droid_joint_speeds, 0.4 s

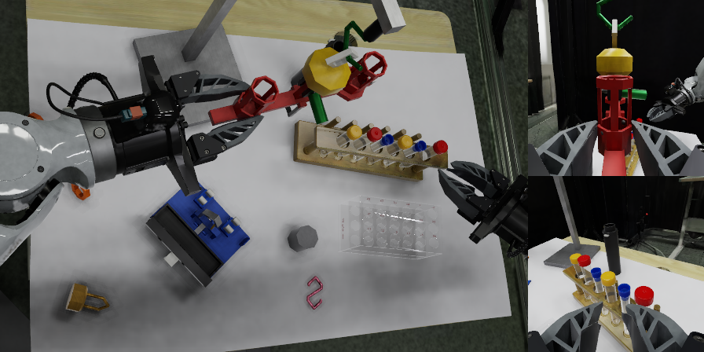R joints -44 -12 -25 -66 100 -49 47, 339 -430 145, 73 57 -38, 58 -81 -10, 24. L joints 73 -47 -43 -99 -41 -10 -35, 381 -47 300, 26 -96 0, -96 -26 0, 29. Camera 149 203 924, 22 -38 -90, -10 -93 37

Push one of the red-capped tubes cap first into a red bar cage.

[-0.15, -0.17, 0.03, 0.29, 0.25, -0.14, 0.18, 0.69, 0.00, 0.00, 0.00, 0.00, 0.00, 0.00, 0.00, 0.99]
